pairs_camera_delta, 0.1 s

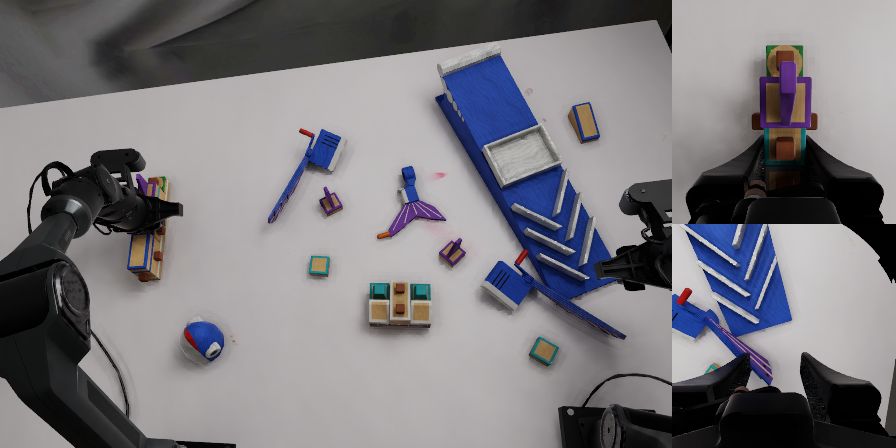R 407 63 703, 12 26 96, 99 -12 -9, 48. L -326 -7 934, 8 17 98, 100 -6 -8, 31. Camera 843, -10 -41 -91

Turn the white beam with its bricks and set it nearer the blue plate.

R: position x=+0 y=+0 z=+0 rotation rx=+0.0 ry=+0.0 rz=-0.1 grip=-1 | L: position x=-1 y=-5 z=-12 rotation rx=+0.2 ry=-0.1 rz=+0.0 grip=-31
